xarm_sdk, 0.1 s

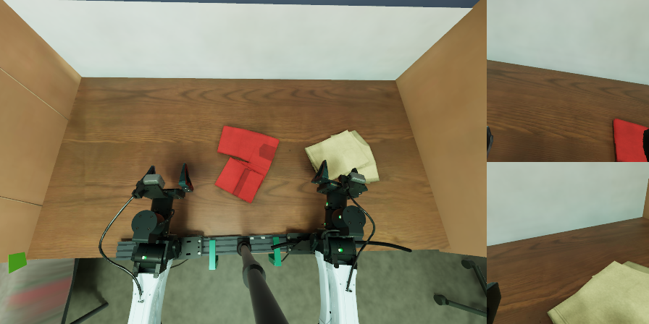R 234 -303 197, 96 -25 -10, -26 -96 -12, 99. L 241 237 201, 100 -2 -9, -1 -99 14, 99. Camera 65 30 785, 32 -4 -95, -3 -100 4
right.set_servo_cartesian([234.4, -303.2, 197.4, -128.0, -81.1, -66.6])
right.set_gripper_position(850)
left.set_servo_cartesian([241.3, 237.5, 201.3, 122.1, -80.7, 57.3])
left.set_gripper_position(846)

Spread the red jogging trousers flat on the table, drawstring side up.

left.set_servo_cartesian([240.5, 231.1, 199.8, 138.3, -79.5, 40.1])
left.set_gripper_position(792)
